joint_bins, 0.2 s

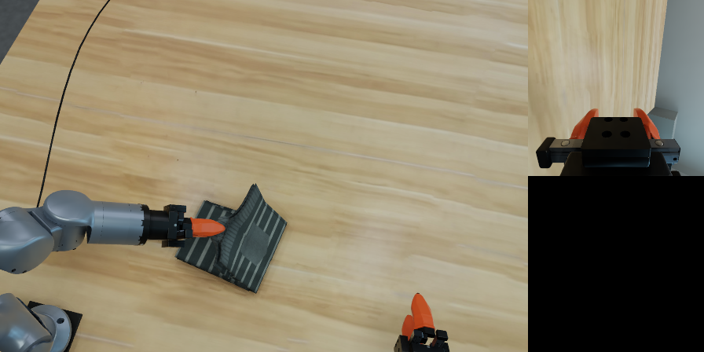R joints 107 93 -49 68 -55 26, 154 -222 184, 85 4 -53, 53 1 85, 45. L joints -28 84 -26 -19 -36 -51, 227 119 162, 26 -83 -50, 7 53 -84, 12. Camera 28 -7 918, 38 8 -92, 20 -98 0

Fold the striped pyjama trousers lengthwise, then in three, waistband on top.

128 128 128 128 128 128 128 144 134 139 114 110 137 0
